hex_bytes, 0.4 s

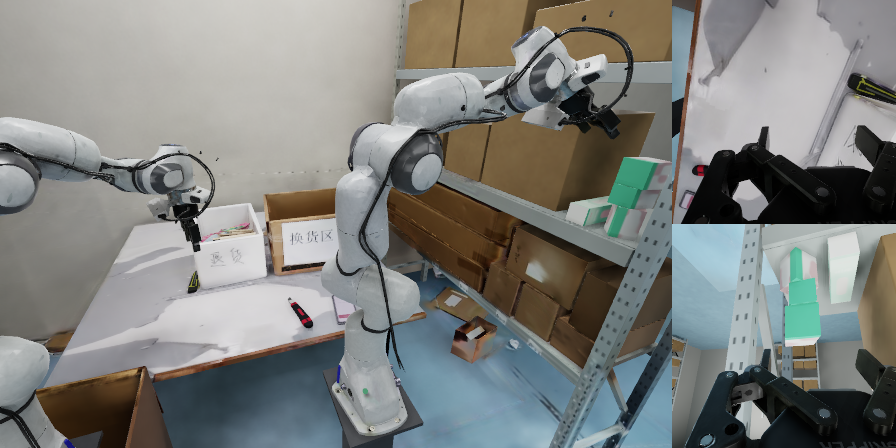R 697 139 880, 76 65 5, -7 0 100, 88. L -488 531 986, 0 100 0, -60 0 80, 88. Camera 808, 0 41 91, 100 0 0

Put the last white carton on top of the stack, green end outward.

8067FD7F7800800800017800800800800800800000
